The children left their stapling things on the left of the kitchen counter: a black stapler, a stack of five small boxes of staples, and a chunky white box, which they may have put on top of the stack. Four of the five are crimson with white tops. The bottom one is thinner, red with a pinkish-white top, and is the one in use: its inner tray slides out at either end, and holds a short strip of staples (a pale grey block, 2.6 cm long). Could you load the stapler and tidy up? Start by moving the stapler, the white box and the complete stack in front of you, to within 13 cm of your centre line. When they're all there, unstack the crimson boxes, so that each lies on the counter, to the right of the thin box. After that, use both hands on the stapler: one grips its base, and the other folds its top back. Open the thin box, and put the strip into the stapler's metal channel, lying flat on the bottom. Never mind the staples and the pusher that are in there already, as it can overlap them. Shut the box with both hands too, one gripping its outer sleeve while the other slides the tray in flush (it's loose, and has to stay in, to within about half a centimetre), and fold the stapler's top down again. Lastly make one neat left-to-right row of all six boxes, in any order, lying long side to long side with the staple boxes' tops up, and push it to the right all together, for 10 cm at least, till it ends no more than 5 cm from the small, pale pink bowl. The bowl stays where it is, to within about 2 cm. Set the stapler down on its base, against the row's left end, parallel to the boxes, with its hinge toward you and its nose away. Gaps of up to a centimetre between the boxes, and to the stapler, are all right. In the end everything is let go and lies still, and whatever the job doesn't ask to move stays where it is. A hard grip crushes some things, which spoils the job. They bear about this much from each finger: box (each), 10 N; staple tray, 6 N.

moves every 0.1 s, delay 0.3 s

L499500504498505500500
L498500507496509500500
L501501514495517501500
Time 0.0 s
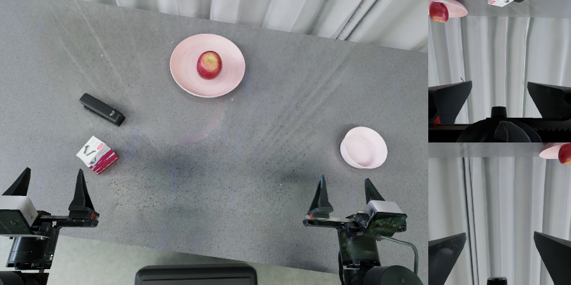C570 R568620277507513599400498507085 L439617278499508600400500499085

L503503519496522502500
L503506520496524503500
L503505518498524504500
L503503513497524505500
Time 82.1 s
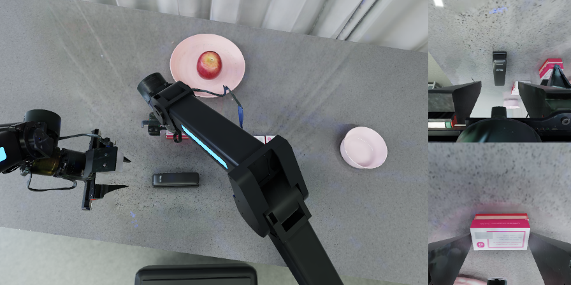C570 R485673322500598522400500499068 L458655285571570503497499600057

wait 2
R500494500
R500489500
R500485499
R499481501
R498486501
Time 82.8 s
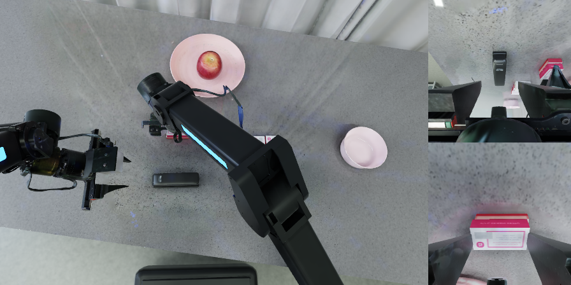C570 R486673322500598521400501499064 L458655285571570503497499600057

R499492500
R499496500
R499496500
R499496500
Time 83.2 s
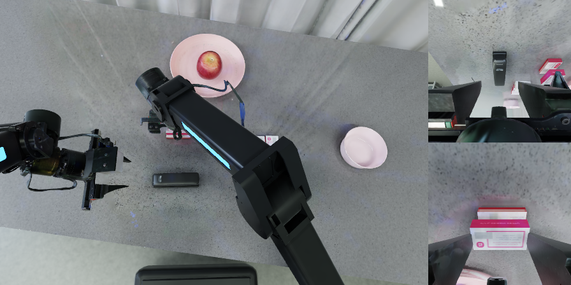C570 R486669322500598521400501499064 L458655285571570503497499600057

R499496500
R499497500
R499498500
hold
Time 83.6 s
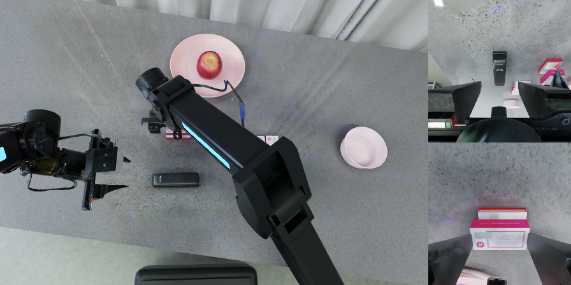C570 R486669322500598521400501499064 L458655285571570503497499600057

hold
R508498499500495500500
R516497498500491500500
R525496500500485501500
R531496502501481501500
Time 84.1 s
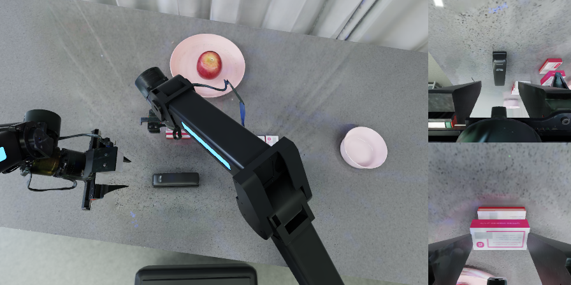C570 R486668322500598521400501498064 L458655285571570503497499600057

R532496501501478501500
R530496500501477501500
R527497499501477501500
R527497499501477500500
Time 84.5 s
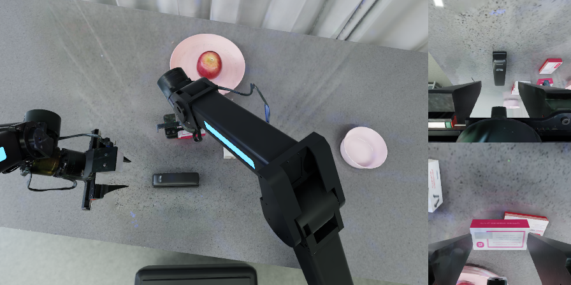C570 R496666320496598520402500480064 L458655285571570503497499600057

R527497499501477500500
R527498499501477501500
R526499498500476501500
R525499499500476501500
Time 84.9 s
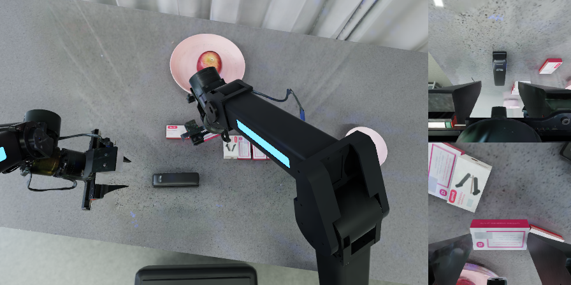C570 R508665318492598518411501455064 L458655285571570503497499600057

R528499497500478501500
R532500496500479502500
R526500497501484502500
R526501498501484502500
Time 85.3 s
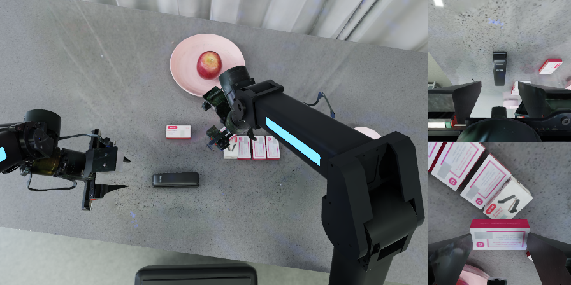C570 R520664317488598515426501432064 L458655285571570503497499600057

R528502497500481502500
R523502497500485502500
R524504495500483501500
R526505494499479502500
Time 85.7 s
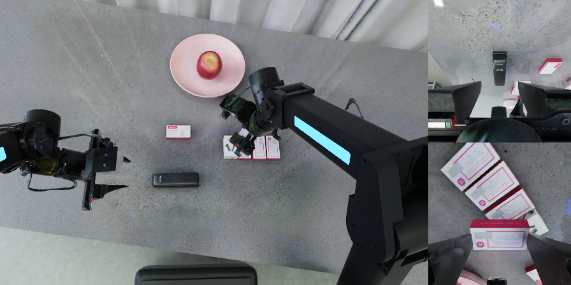C570 R532665315485598512441501419064 L458655285571570503497499600057

R532507495499478502500
R533508494499477502500
R529510492498476502500
R526510491498478502500
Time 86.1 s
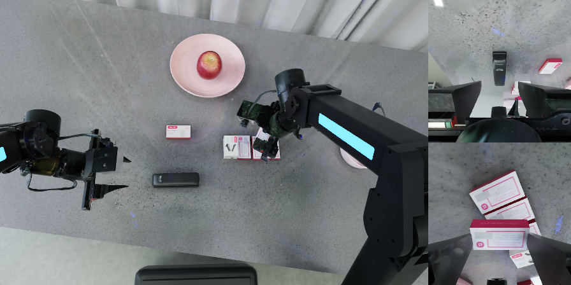C570 R544666314483598509460501409064 L458655285571570503497499600057

R517507494499484503500
R511508495499486503500
R508509495499486503500
R508510495498487503500
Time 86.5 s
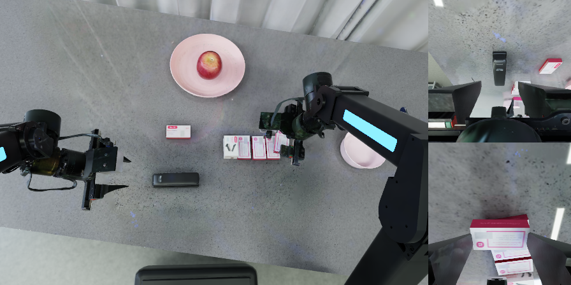C570 R558669312482598503485501401064 L458655285571570503497499600057

R504506496498492503500
R499507496499496503500
R496508496499498503500
R496510496499499503500
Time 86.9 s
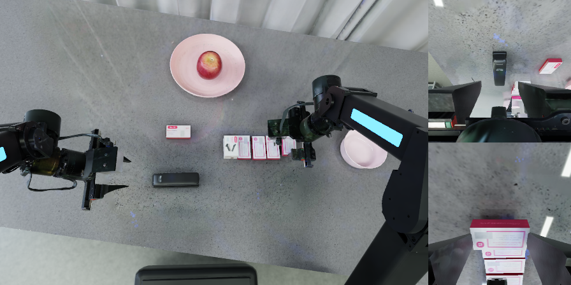C570 R562671311482598501499501400064 L458655285571570503497499600057

R496510496499499503500
R496510497499500503500
R497510497499500503500
R497508497498500503500
